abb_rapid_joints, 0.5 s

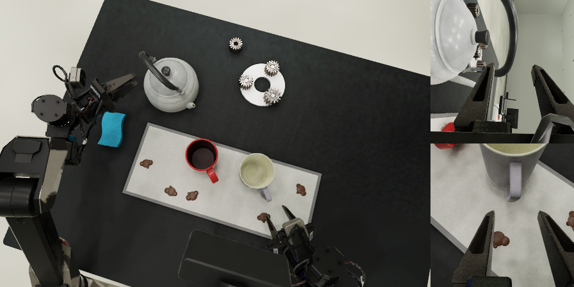R joints 47 77 -22 -45 -18 -16, 294 -117 104, 63 52 -58, 64 -77 0, 46. L joints 18 103 -48 -84 -48 -97, 500 327 168, 84 -52 -12, 9 -9 99, 41. Camera 285 39 810, 19 6 -98, 29 -96 0
T_ROB_R: MoveAbsJ [46.6,76.6,-21.9,-44.8,-18.5,-16.4], vmax, fine, tool0;
T_ROB_R: g_MoveTo 45.7;
T_ROB_L: MoveAbsJ [17.7,103.3,-47.5,-84.3,-47.6,-97.0], vmax, fine, tool0;
T_ROB_L: g_MoveTo 41.0;

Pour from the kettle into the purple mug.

T_ROB_R: MoveAbsJ [45.4,79.6,-23.0,-46.7,-17.3,-16.9], vmax, fine, tool0;
T_ROB_R: g_MoveTo 45.1;
T_ROB_L: MoveAbsJ [17.3,106.0,-50.5,-86.3,-48.2,-100.4], vmax, fine, tool0;
T_ROB_L: g_MoveTo 40.4;
